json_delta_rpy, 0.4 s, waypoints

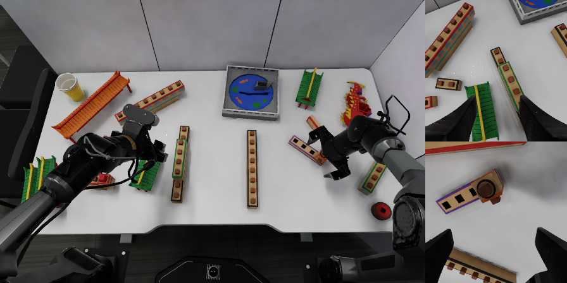R 301 -301 97, 9 14 -99, -91 -39 -14, 96. L 298 167 203, 48 -22 -85, -42 -91 -1, 51. Camera 2 -5 852, 42 2 -91, 1 -100 -2

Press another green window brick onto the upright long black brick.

{"right": {"position": {"x": -7.6, "y": -146.5, "z": -6.8}, "rotation": {"roll": -9.1, "pitch": 3.3, "yaw": 21.5}, "grip": 0.98}, "left": {"position": {"x": -0.1, "y": 0.1, "z": 0.0}, "grip": 0.52}}
